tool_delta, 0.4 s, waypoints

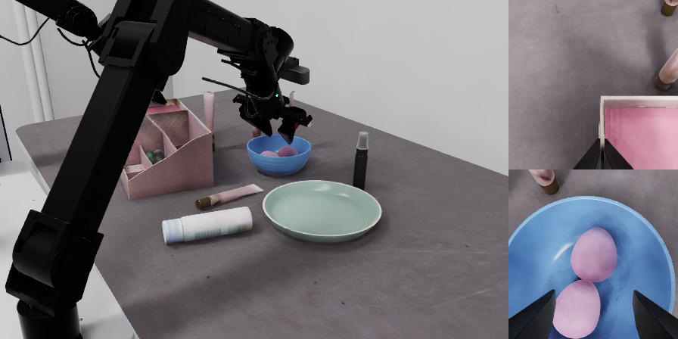R 50 333 924, 26 85 46, 78 10 -62, 50. L -214 304 1086, 59 77 24, 38 0 -92, 2. Camera 415, 0 40 92, 100 0 0

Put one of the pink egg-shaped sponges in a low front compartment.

R502498559482506513510 L500500500500500500498
